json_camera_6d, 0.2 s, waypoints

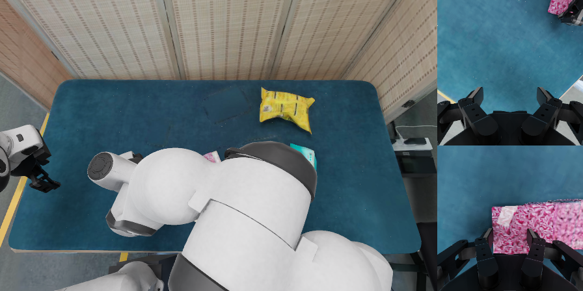R -248 161 854, 9 35 93, 92 -39 6, 52. L -502 85 701, 1 38 93, 61 73 -31, 84. Camera 867, -1 -38 -93
{"right": {"position": [-0.248, 0.161, 0.854], "rotation": [-0.381, -0.855, 0.353, 0.920, -0.387, 0.057], "gripper": 0.052}, "left": {"position": [-0.502, 0.085, 0.701], "rotation": [0.795, -0.566, 0.218, 0.606, 0.733, -0.308], "gripper": 0.084}}

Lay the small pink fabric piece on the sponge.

{"right": {"position": [-0.244, 0.157, 0.843], "rotation": [-0.381, -0.854, 0.354, 0.920, -0.388, 0.056], "gripper": 0.038}, "left": {"position": [-0.502, 0.085, 0.701], "rotation": [0.795, -0.566, 0.218, 0.606, 0.733, -0.308], "gripper": 0.084}}
